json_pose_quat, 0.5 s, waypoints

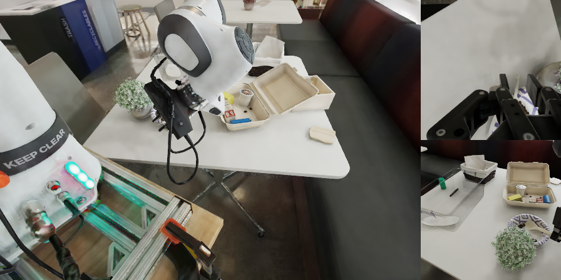R 275 -8 49, -11 68 -72, 21 73 65, 28. Camera -55 -382 433, 62 37 -69, 49 -87 -3
{"arm": {"position": [0.275, -0.008, 0.049], "rotation": [0.090, -0.080, -0.925, -0.361], "gripper": 0.028}}

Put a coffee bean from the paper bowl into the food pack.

{"arm": {"position": [0.285, -0.028, 0.084], "rotation": [0.079, -0.088, -0.943, -0.311]}}
